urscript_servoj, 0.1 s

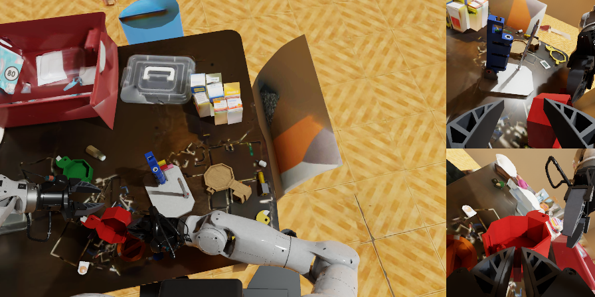R joints -62 -65 15 -107 -19 4 20, 249 234 160, 8 95 -29, 66 17 73, 8. L joints -73 -18 113 -91 -79 -9 -64, 322 332 203, 16 -78 -61, -86 -41 29, 57. Camera 69 -40 1194, 38 2 -92, 1 -100 -1
servoj([-1.0740, -1.1419, 0.2553, -1.8752, -0.3305, 0.0684, 0.3574]) # right
rq_move(233) # right
servoj([-1.2738, -0.3172, 1.9720, -1.5901, -1.3722, -0.1580, -1.1216]) # left
rq_move(93) # left

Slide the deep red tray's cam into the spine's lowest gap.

servoj([-1.2707, -1.0566, 0.4240, -1.8849, -0.1258, 0.0619, 0.3362]) # right
rq_move(255) # right
rq_move(94) # left
